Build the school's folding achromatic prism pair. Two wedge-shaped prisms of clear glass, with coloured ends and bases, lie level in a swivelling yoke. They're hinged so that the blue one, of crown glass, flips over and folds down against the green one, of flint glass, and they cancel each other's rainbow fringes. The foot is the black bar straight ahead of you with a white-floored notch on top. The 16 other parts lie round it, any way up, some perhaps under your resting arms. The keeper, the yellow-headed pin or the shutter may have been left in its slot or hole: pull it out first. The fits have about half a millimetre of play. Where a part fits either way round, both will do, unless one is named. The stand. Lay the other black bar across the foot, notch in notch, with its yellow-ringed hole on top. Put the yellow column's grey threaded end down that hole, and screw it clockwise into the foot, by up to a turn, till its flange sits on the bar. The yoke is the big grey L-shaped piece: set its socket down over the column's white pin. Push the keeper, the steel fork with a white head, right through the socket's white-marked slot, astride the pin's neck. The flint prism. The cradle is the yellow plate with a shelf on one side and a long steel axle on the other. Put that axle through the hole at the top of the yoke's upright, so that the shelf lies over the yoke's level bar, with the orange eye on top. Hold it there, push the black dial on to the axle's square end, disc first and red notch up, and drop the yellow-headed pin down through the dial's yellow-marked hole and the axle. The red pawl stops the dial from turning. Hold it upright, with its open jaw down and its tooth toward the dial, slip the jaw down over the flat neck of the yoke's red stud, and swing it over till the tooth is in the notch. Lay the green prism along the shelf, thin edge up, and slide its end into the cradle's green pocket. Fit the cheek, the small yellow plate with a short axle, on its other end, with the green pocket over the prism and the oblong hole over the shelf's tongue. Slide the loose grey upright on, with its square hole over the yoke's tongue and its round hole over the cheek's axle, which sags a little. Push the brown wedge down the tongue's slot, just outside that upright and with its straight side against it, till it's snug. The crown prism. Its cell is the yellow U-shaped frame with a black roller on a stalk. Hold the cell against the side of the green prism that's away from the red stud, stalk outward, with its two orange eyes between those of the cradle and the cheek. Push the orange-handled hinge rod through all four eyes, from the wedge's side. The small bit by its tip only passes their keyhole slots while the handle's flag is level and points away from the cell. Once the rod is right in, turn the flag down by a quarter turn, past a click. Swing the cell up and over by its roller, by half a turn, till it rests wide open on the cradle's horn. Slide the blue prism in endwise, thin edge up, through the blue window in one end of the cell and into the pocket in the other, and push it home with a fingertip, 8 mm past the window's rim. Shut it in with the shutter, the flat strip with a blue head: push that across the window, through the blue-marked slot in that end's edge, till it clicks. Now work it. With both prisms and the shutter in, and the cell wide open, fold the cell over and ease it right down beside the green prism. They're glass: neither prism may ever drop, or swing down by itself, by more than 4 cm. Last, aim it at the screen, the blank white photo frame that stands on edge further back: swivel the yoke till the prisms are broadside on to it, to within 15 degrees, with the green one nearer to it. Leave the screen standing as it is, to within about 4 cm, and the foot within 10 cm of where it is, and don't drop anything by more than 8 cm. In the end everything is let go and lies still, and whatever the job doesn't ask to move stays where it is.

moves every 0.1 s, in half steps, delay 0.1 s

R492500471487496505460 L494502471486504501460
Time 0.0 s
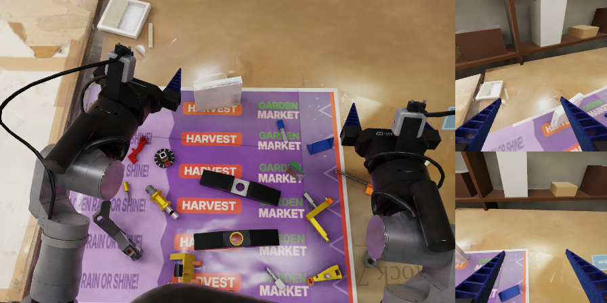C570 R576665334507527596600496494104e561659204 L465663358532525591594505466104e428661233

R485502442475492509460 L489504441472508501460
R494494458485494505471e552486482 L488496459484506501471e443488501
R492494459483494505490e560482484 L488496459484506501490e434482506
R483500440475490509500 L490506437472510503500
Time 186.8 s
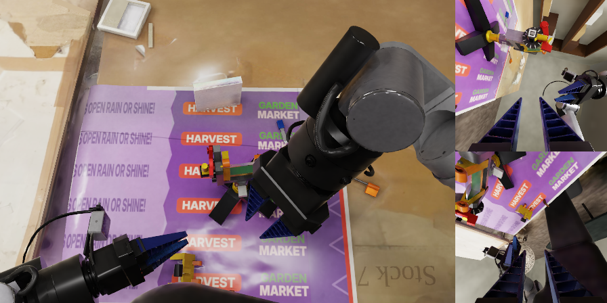C570 R512647270464588470564500423033e588603255 L484665270587516547503404527032e397631183

R484502448500476498500
R487520456500480500500e497486505
R486538450500476500500e497490505
R491538455500480498500
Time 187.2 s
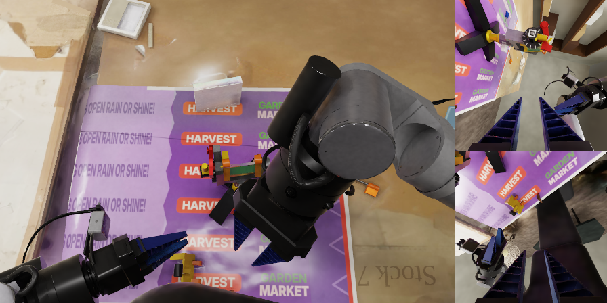C570 R508650259470588464577500436033e586603257 L484665270587516547503404527032e397631183

R493548473500488498500
R497566486
R497572486498496500500
R498544490
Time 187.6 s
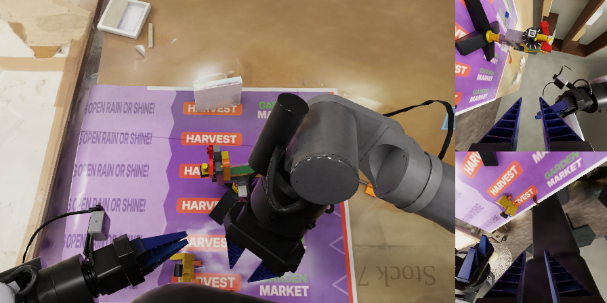C570 R507661254473589462582500442033e585607257 L484665270587516547503404527032e397631183

R499546492e499512496
R499564496e499520494
R502574491498498498500
R501544494
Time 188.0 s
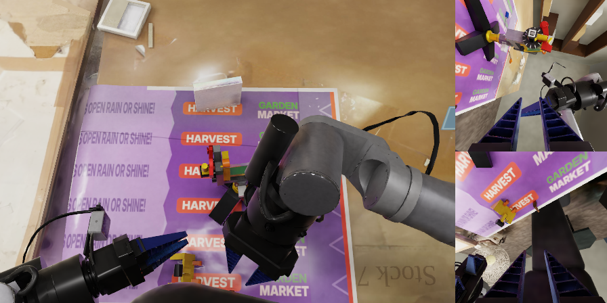C570 R506672253474589462583500444033e584611255 L484665270587516547503404527032e397631183

R501546494
R499564496500498498500
R500574488
R499546494
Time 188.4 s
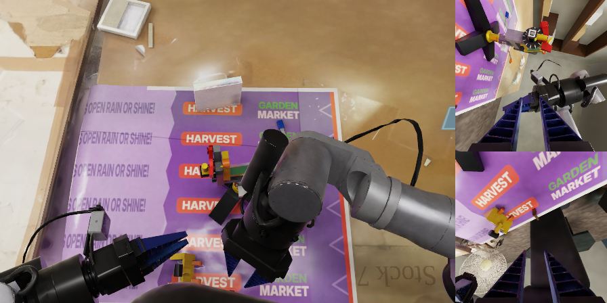C570 R506684252475589461584500445033e583617254 L484665270587516547503404527032e397631183

R501546494
R497562496500498500500
R500568490
R501546494e491530487
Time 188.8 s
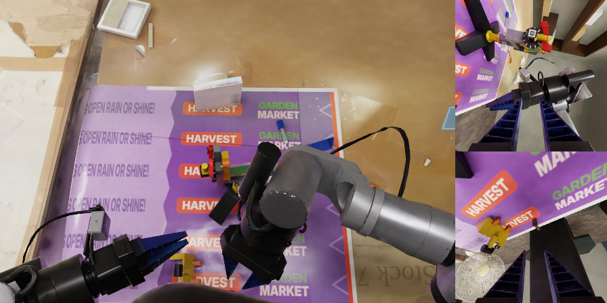C570 R505695251475588460584499446033e580622253 L484665270587516547503404527032e397631183

R500538492e493528487
R496536491500500500500
R496534489
R496528491
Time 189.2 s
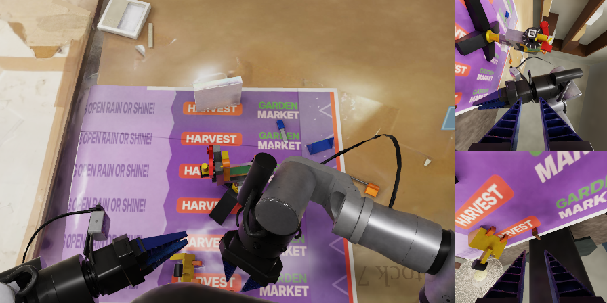C570 R505703250476589460584499446033e579627251 L484665270587516547503404527032e397631183

R499522492
R499518494
R499518494500498500500
R499518494
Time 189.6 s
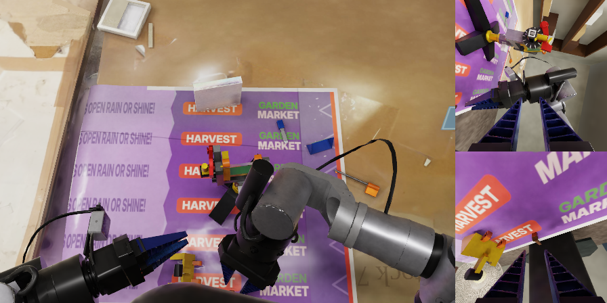C570 R504707249476589460585499447033e578629250 L484665270587516547503404527032e397631183

R499516494
R499516496
R499512496
R502506498
